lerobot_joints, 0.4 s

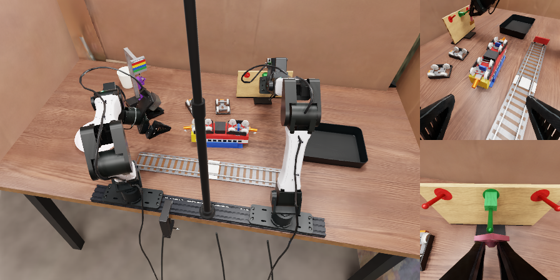R joints 8 112 77 -4 -2 -1, 547 -169 137, 79 14 -60, 17 -98 -1, 13. L joints 23 59 42 -60 62 76, 217 184 194, 46 -76 -46, -86 -51 -1, 85. Camera -472 -96 919, 65 11 -75, 17 -99 0
{"right_j1.pos": 8.2, "right_j2.pos": 112.4, "right_j3.pos": 76.9, "right_j4.pos": -3.7, "right_j5.pos": -1.7, "right_j6.pos": -0.6, "right_grip.pos": 14, "left_j1.pos": 23.5, "left_j2.pos": 59.5, "left_j3.pos": 41.5, "left_j4.pos": -60.0, "left_j5.pos": 61.7, "left_j6.pos": 76.5, "left_grip.pos": 95}

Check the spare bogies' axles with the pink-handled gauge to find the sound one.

{"right_j1.pos": 8.2, "right_j2.pos": 119.7, "right_j3.pos": 81.5, "right_j4.pos": -3.1, "right_j5.pos": -1.9, "right_j6.pos": -0.9, "right_grip.pos": 0, "left_j1.pos": 23.5, "left_j2.pos": 59.5, "left_j3.pos": 41.5, "left_j4.pos": -60.0, "left_j5.pos": 61.7, "left_j6.pos": 76.5, "left_grip.pos": 94}
